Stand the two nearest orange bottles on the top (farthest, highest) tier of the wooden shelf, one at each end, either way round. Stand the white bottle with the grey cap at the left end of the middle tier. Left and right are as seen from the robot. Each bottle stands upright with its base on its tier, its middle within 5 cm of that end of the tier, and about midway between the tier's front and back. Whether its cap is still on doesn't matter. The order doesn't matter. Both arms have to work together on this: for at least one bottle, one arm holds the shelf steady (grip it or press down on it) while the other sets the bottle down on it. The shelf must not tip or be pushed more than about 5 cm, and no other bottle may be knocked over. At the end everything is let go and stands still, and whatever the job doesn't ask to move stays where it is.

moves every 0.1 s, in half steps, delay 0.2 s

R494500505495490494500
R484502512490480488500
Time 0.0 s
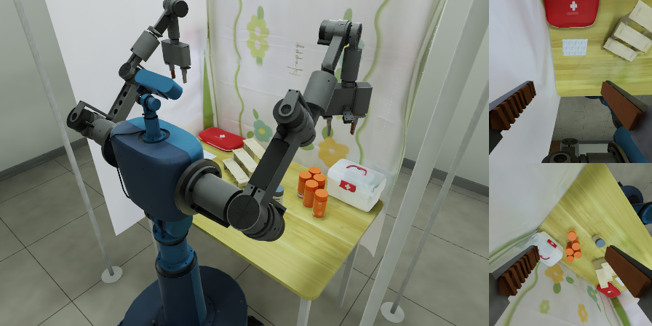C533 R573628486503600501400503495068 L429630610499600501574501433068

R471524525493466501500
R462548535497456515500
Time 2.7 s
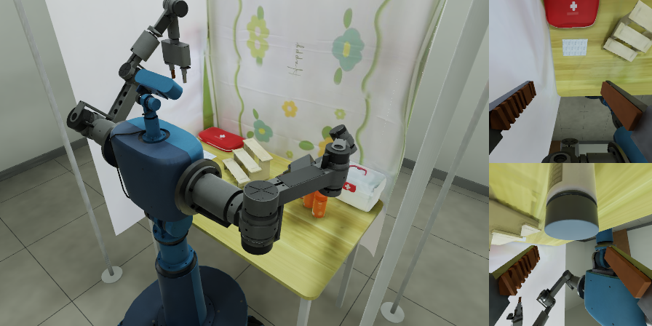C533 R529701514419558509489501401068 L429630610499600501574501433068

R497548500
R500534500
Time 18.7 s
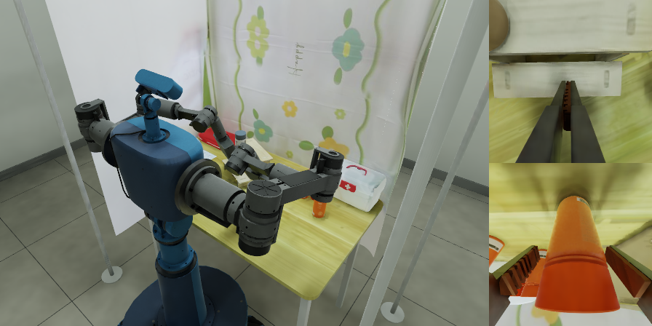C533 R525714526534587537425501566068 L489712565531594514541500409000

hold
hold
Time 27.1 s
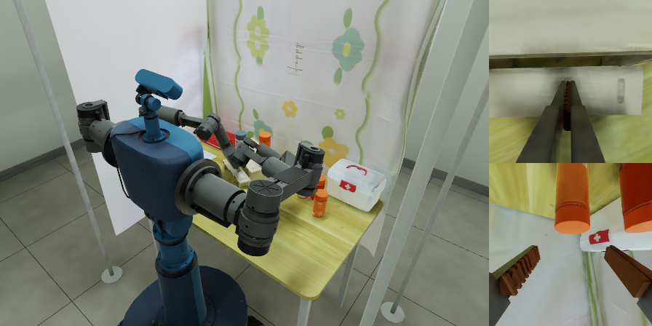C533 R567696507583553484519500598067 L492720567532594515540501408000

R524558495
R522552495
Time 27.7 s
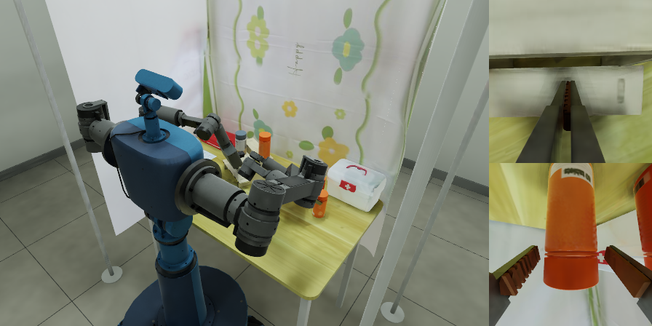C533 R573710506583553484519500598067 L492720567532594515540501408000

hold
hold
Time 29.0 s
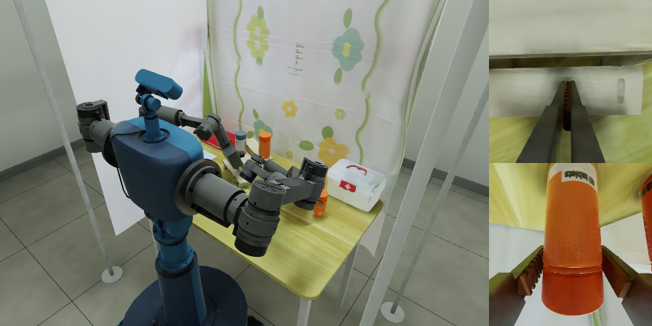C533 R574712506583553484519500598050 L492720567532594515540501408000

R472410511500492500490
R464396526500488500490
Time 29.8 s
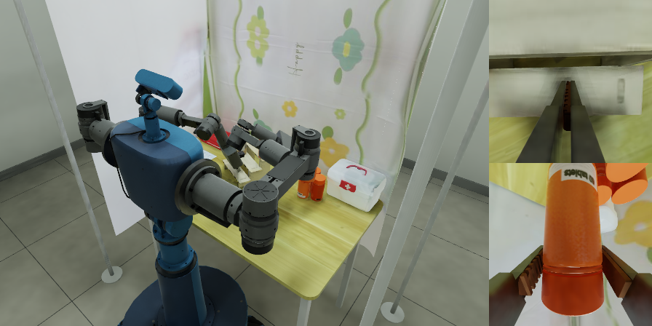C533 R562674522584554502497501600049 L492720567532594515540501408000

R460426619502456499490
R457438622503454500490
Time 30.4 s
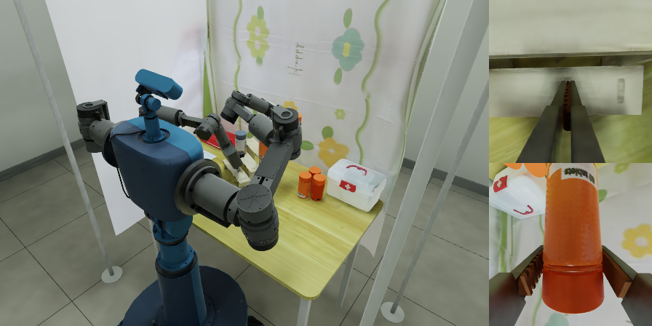C533 R549652560572554544447501585049 L492720567532594515540501408000

R431496607501444502490
R423516595501446502490
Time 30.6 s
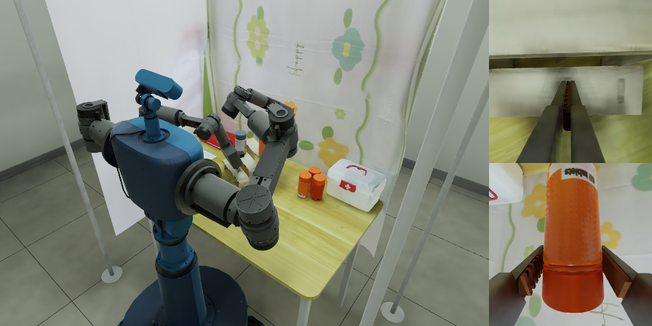C533 R542650573561554558431501572049 L492720567532594515540501408000

R419530580501448502490
R417546566501450502490
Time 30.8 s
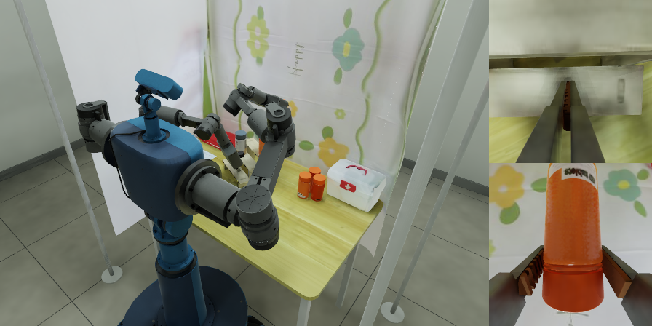C533 R535649584548553570417501556049 L492720567532594515540501408000

R419554556501454502490
R426566540501460502490
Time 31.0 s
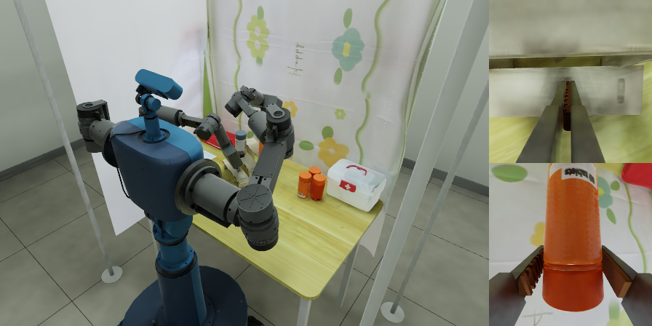C533 R526653592533553578408501538049 L492720567532594515540501408000

R430574529501464502490
R451576513500472500490
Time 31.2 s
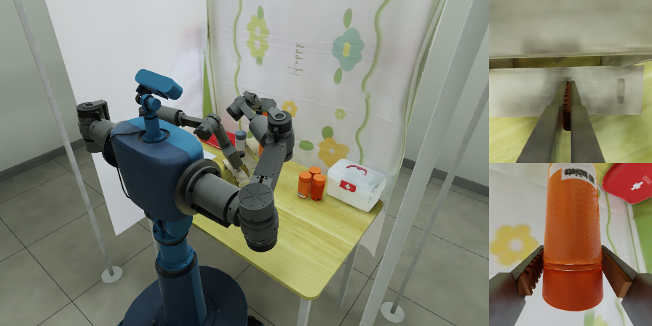C533 R518660598519553583402501522049 L492720567532594515540501408000

R467576499497480503490
R485546497498488501490
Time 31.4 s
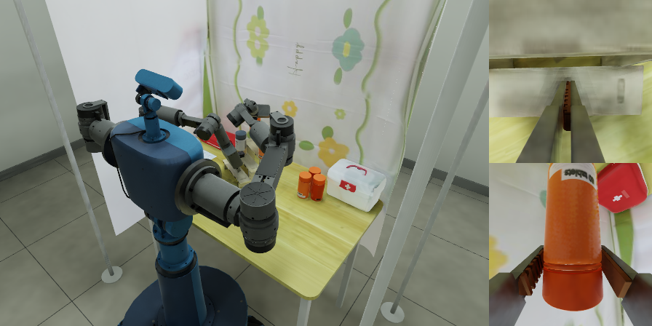C533 R510668600508553585400501509049 L492720567532594515540501408000

R497512500
hold
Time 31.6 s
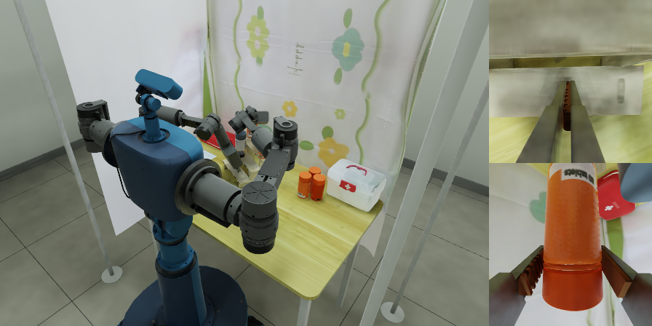C533 R508675600503554584400501503049 L492720567532594515540501408000

hold
hold
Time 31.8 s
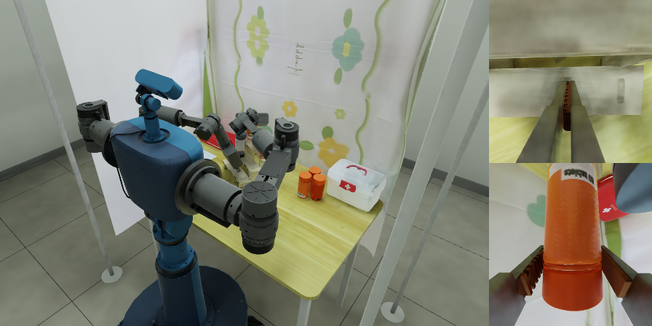C533 R507676600502554584400500502049 L492720567532594515540501408000

R499510498
R499522498
R500526500
R500522500
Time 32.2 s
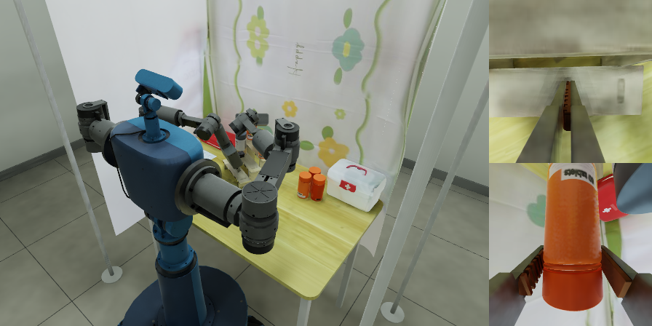C533 R507677600502553585400500502049 L492720567532594515540501408000

R499514498
R500510500
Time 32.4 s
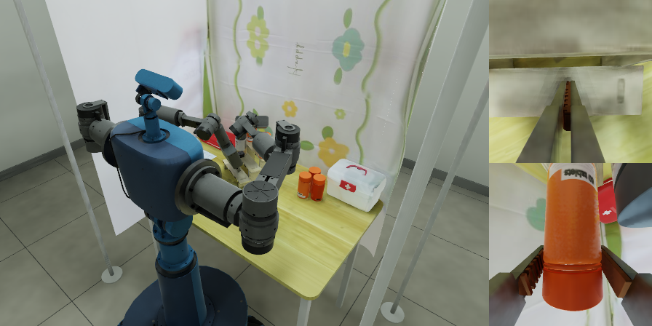C533 R507679600502553584400501502049 L492720567532594515540501408000

R500506500
hold
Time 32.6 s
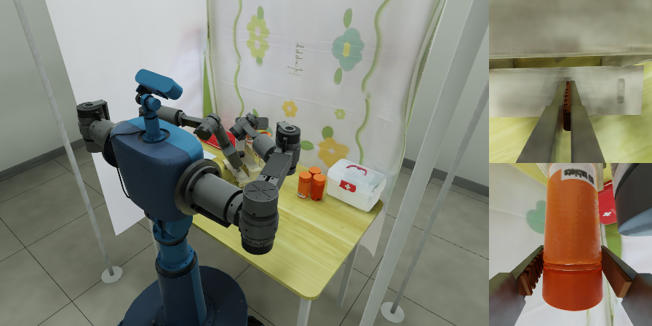C533 R507681600502553585400501502049 L492720567532594515540501408000

hold
hold
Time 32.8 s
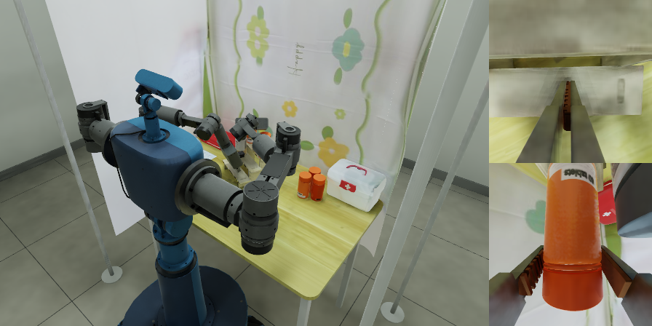C533 R507681600502553585400501502049 L492720567532594515540501408000

R500500500500500500514
R500500500500500500512
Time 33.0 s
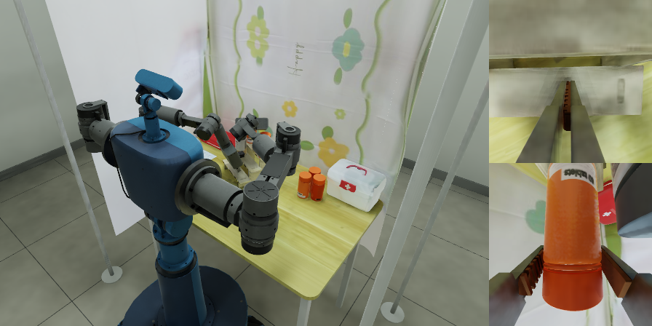C533 R507681600502553585400501502049 L492720567532594515540501408000

hold
hold
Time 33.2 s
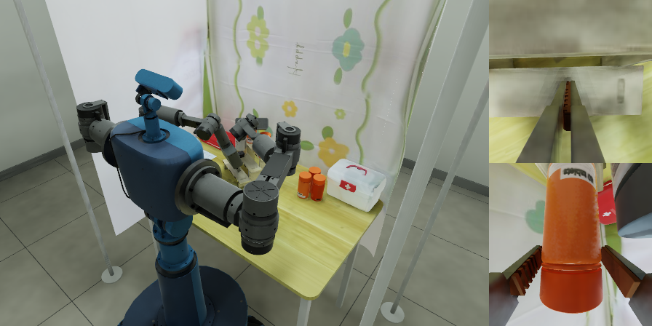C533 R507681600502553585400501502060 L492720567532594515540501408000

hold
hold
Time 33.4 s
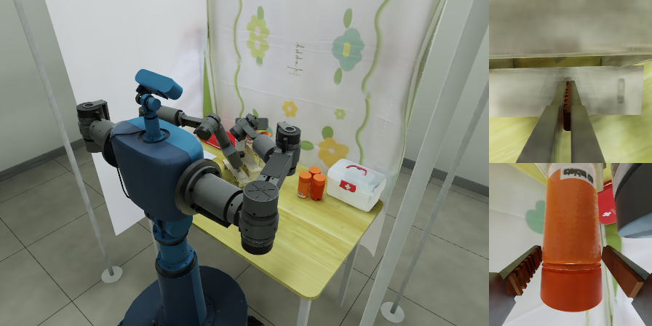C533 R507681600502553585400501502061 L492720567532594515540501408000

R500486494
R500470487
R502450477 L496486498
R501436470 L495472497
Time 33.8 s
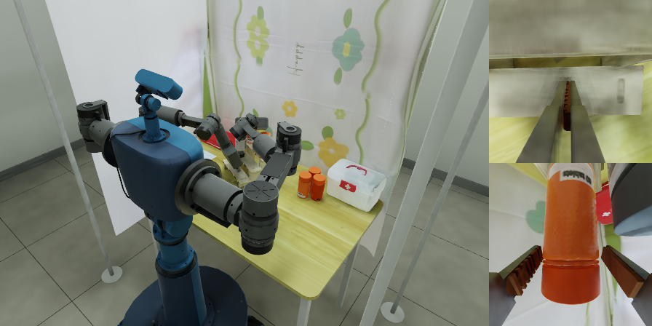C533 R507679599502553585400500502061 L492720567532594515540501408000

R504436470 L492456497
R503440473 L489446496
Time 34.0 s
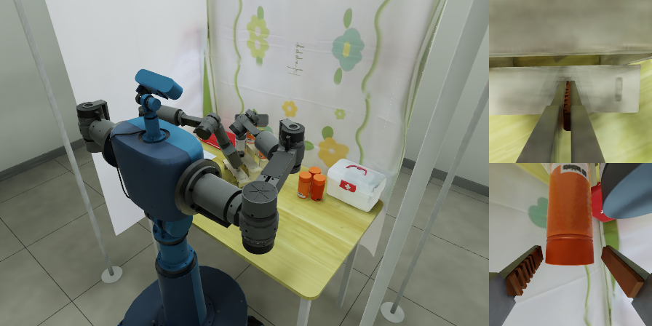C533 R506674596501553585400500502061 L492719566531594514540501408000

R503456482 L493452498
R501472489 L494462500
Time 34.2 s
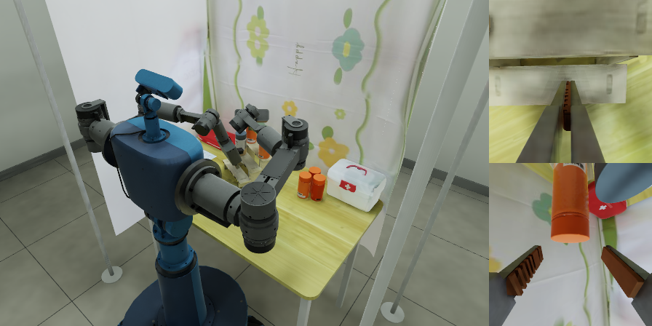C533 R507667593501553585400500502061 L491714566531594514540501408000

R500486494 L496480498
R502496499 L499496498
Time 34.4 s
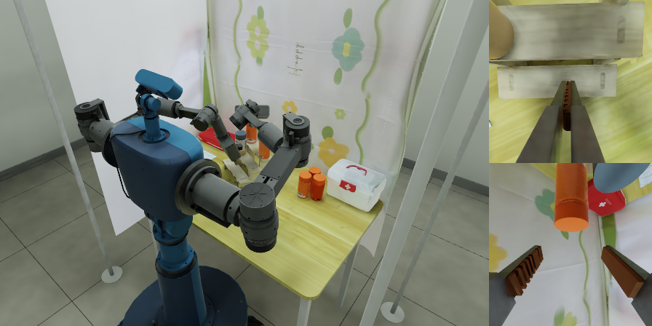C533 R507663592502553585400500502061 L490709565531594514540501408000

L500500500
hold
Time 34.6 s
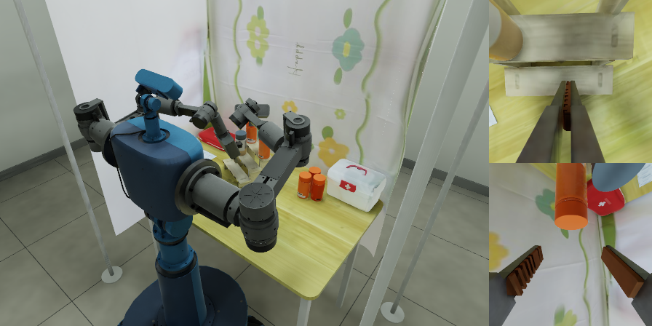C533 R507662591502553585400500502061 L490707565532594515540501408000

hold
hold
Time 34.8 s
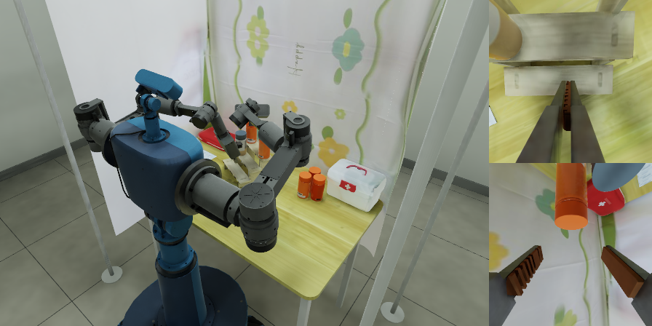C533 R507662591502553585400500502061 L490707565532594515540501408000

hold
hold
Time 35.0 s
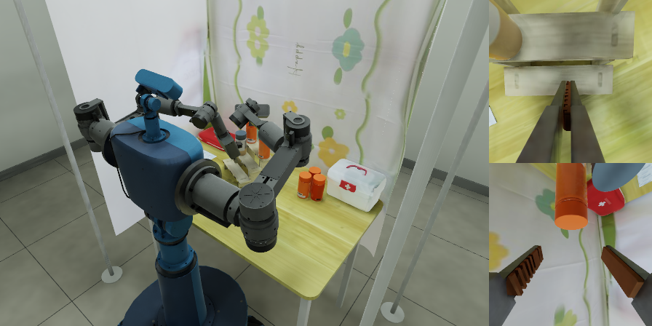C533 R507662591502553585400500502061 L490707565532594515540501408000

hold
hold
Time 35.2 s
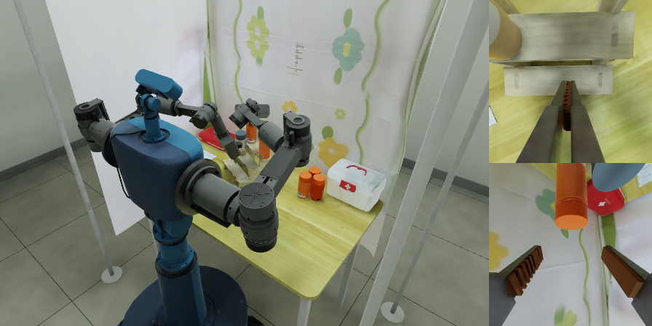C533 R507662591502553585400500502061 L490707565532594515540501408000

hold
hold
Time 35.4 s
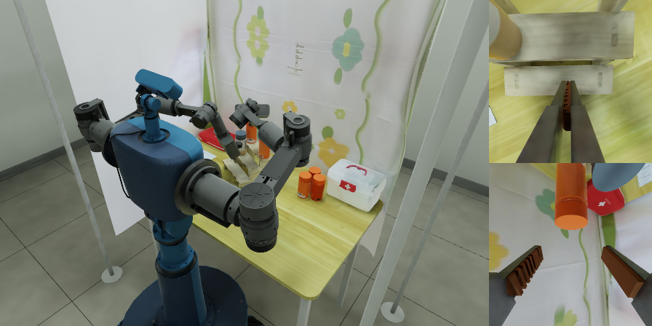C533 R507662591502553585400500502061 L490707565532594515540501408000

hold
hold
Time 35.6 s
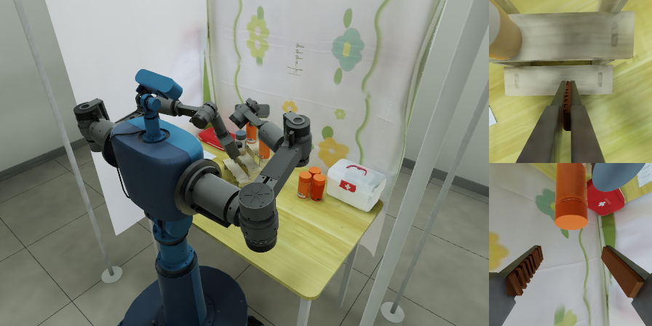C533 R507662591502553585400500502061 L490707565532594515540501408000

hold
